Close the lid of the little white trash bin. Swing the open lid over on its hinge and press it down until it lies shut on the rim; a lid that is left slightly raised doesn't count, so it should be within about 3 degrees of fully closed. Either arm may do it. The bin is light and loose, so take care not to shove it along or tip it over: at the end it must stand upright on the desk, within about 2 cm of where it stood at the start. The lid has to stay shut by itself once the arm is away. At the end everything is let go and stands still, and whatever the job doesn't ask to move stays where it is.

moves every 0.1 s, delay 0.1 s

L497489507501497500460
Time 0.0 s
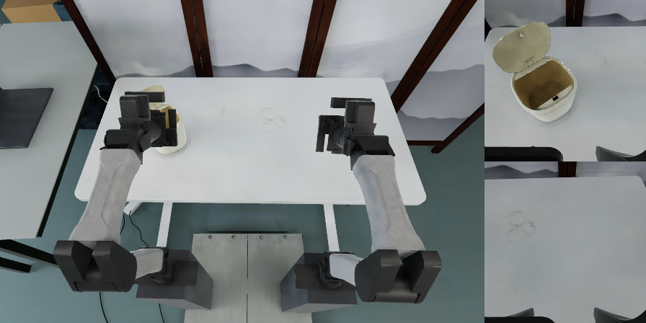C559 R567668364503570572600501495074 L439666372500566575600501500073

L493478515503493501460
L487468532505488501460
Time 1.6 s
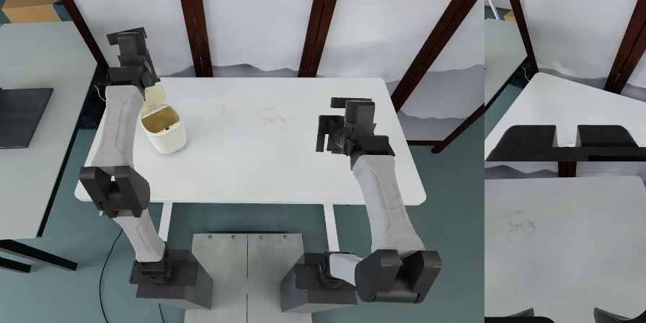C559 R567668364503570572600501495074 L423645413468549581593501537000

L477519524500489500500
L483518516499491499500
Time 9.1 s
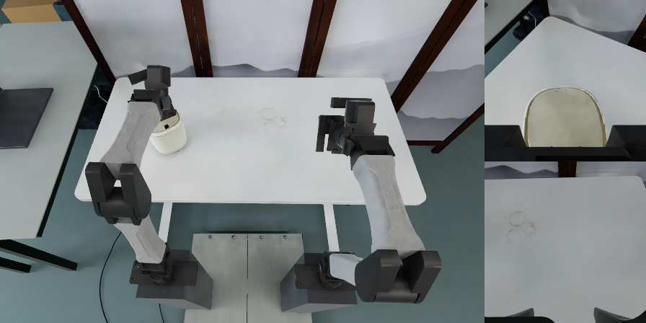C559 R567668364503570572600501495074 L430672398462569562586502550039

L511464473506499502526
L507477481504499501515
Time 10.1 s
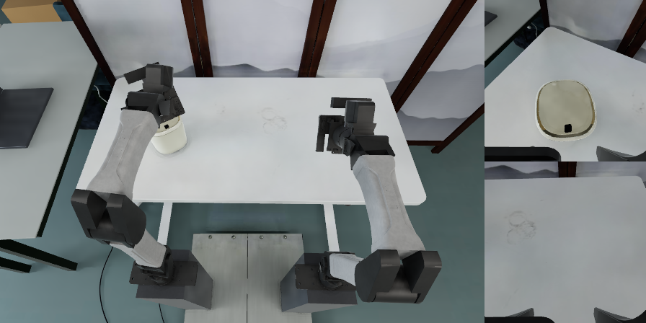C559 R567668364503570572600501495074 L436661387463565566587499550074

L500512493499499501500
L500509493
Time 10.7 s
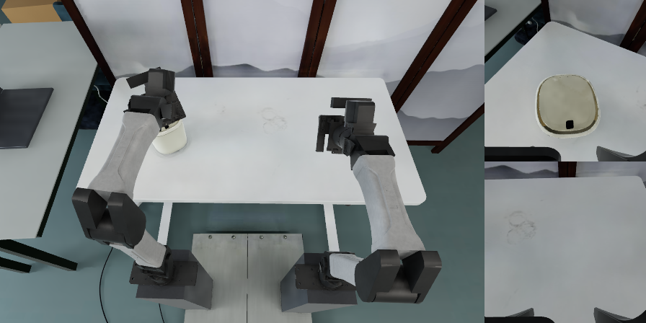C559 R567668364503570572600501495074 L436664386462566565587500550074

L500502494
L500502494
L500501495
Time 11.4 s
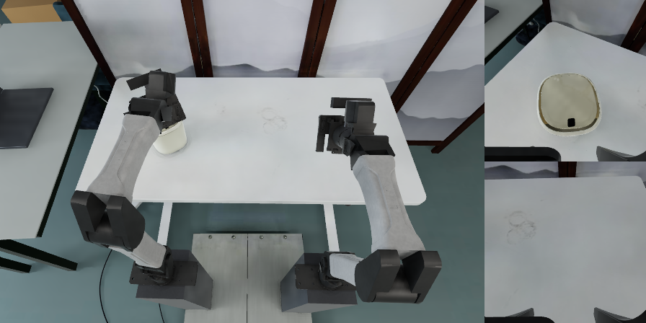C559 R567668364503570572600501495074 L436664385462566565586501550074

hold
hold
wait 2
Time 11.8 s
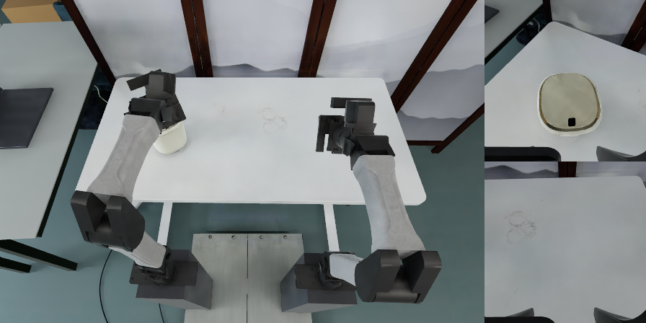C559 R567668364503570572600501495074 L435664384461566565586501550074

hold
hold
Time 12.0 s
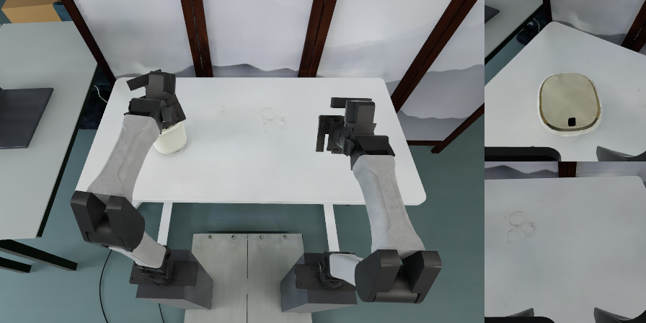C559 R567668364503570572600501495074 L435664384461566565586501550074

hold
hold
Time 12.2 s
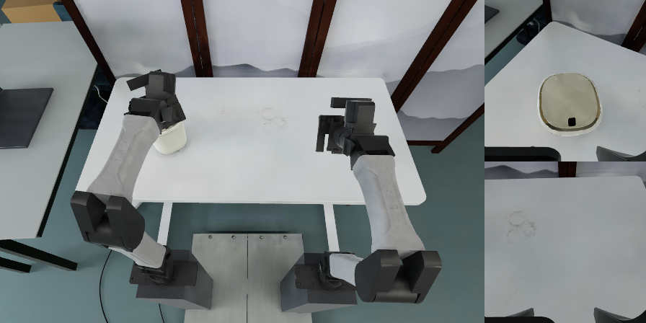C559 R567668364503570572600501495074 L435664384461566565586501550074

hold
hold
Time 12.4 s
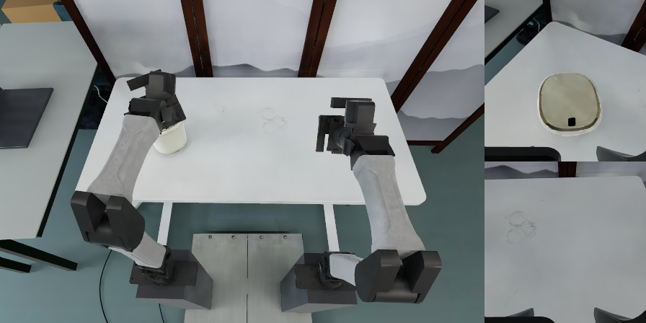C559 R567668364503570572600501495074 L435664384461566565586501550074

done
